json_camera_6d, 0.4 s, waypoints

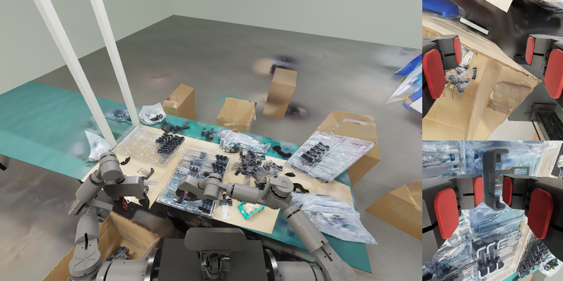R -181 356 1236, -46 41 79, -83 -52 -21, 39. L -440 391 1110, -2 71 71, 100 1 2, 106. Camera 1238, 3 -70 -71
{"right": {"position": [-0.181, 0.356, 1.236], "rotation": [-0.324, 0.752, -0.574, -0.828, -0.518, -0.212], "gripper": 0.039}, "left": {"position": [-0.440, 0.391, 1.110], "rotation": [-0.010, -0.708, 0.706, 1.000, 0.009, 0.023], "gripper": 0.106}}

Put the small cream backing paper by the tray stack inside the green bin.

{"right": {"position": [-0.173, 0.319, 1.195], "rotation": [-0.316, 0.752, -0.579, -0.830, -0.514, -0.215], "gripper": 0.085}, "left": {"position": [-0.440, 0.393, 1.110], "rotation": [-0.010, -0.707, 0.707, 1.000, 0.008, 0.023], "gripper": 0.106}}
